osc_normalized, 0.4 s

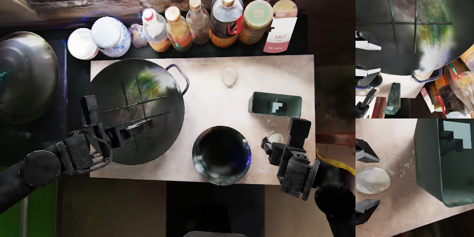R 241 -203 41, 32 -6 -95, -16 -99 0, 68. L 294 210 163, 32 -63 -71, 12 -71 69, 35. Camera 280 12 871, 5 14 -99, 1 -99 -14

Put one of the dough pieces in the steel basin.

[-0.002, 0.002, -0.071, 0.000, 0.000, 0.000, -0.28, 0.000, 0.000, 0.000, 0.000, 0.000, 0.000, 0.34]
